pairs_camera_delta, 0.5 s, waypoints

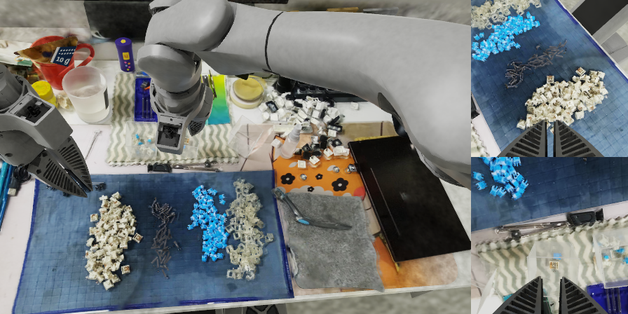R -101 -58 796, -7 24 97, -99 -17 -3, 18. L -267 54 681, 27 65 71, -47 74 -49, 7. Camera 764, 12 -50 -86

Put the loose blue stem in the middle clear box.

R: position x=+3 y=-17 z=-29 rotation rx=+0.4 ry=-0.1 rz=+0.5 grip=-1 | L: position x=+0 y=+0 z=+0 rotation rx=+0.0 ry=+0.0 rz=+0.1 grip=-1
